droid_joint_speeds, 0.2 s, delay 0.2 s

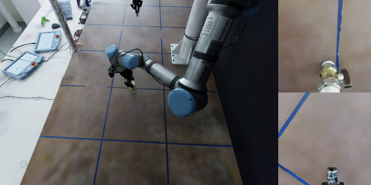R joints 57 -88 102 -74 135 96, 447 -493 106, -11 13 -99, -80 -60 0, 24. L joints -52 -108 -97 -79 -138 -35, 439 417 96, -34 0 -94, -2 -100 0, 62. Camera 370 1100 999, 2 -56 -83, -100 -4 1

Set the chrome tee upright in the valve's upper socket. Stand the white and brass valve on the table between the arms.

[0.00, 0.00, 0.00, 0.00, 0.00, 0.00, 1.00, 0.00, 0.01, 0.00, 0.00, 0.00, 0.00, 0.75]
